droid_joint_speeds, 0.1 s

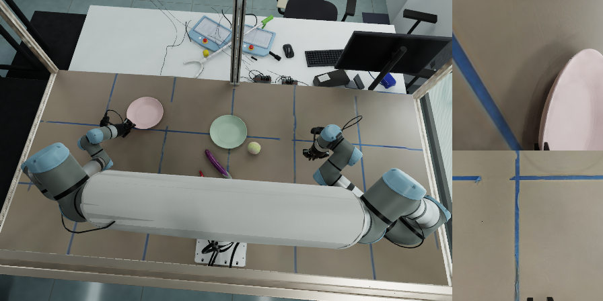R joints 53 -89 124 -94 123 48, 405 -439 209, 0 0 -100, -1 -100 0, 17. L joints -54 -104 -46 -198 -104 -127, 610 593 28, 61 -36 -71, 61 -36 71, 5. Camera -165 -14 1645, 37 2 -93, 7 -100 1

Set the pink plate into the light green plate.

[0.00, 0.00, 0.00, 0.00, 0.00, 0.00, 0.81, -0.08, 0.15, -0.37, 0.23, -0.08, 0.02, 1.00]
